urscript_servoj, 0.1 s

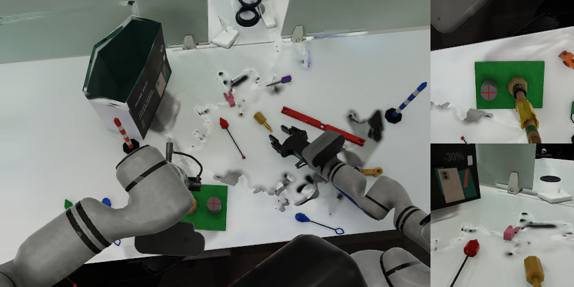R joints -18 107 -112 -70 -2 -12 24, 359 -324 29, 86 6 -50, 8 -100 1, 39. L joints -93 -80 135 91 92 81 -50, 330 -10 275, 21 -16 -97, 62 79 1, 25. Camera 124 49 1017, 30 -20 -93, -57 -82 0
servoj([-0.3220, 1.8742, -1.9560, -1.2263, -0.0386, -0.2011, 0.4251]) # right
rq_move(101) # right
servoj([-1.6289, -1.3957, 2.3577, 1.5935, 1.6110, 1.4052, -0.8767]) # left
rq_move(156) # left

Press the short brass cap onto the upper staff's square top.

servoj([-0.2135, 1.8901, -1.9334, -1.1719, -0.0266, -0.1583, 0.4393]) # right
rq_move(97) # right
rq_move(153) # left
